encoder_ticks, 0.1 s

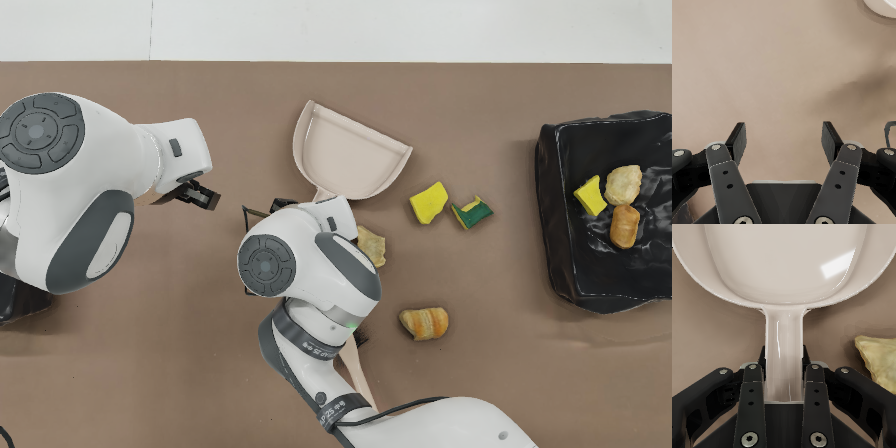R joints 45 37 -7 -84 -18 128 78, 612 33 57, 31 -16 -94, -44 -90 1, 30. L joints 19 19 -43 -98 14 117 2, 637 236 174, 7 -4 -100, -44 -90 0, 67. Camera 496 25 856, 12 -4 -99, -1 -100 3
2556,2469,1970,1093,1840,3506,2931,30,2261,2268,1563,938,2204,3381,2072,67

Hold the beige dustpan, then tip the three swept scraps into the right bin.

2556,2469,1970,1093,1839,3506,2931,67,2261,2268,1563,938,2204,3381,2072,68
